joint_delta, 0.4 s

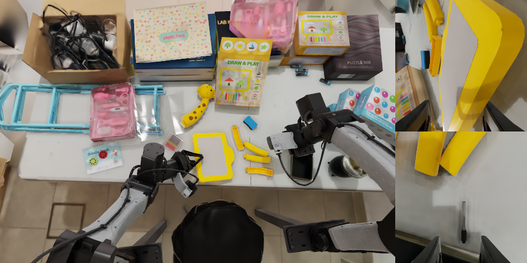R joints 5 103 68 -56 -8 -91, 306 -259 58, -3 13 -99, 99 11 -2, 33. L joints -24 99 36 19 42 114, 289 58 64, 21 -83 -52, -29 45 -84, 45. Camera 202 65 789, 25 -3 -97, -12 -99 0

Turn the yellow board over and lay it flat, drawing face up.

R500500500500500500501 L470502537371381492501
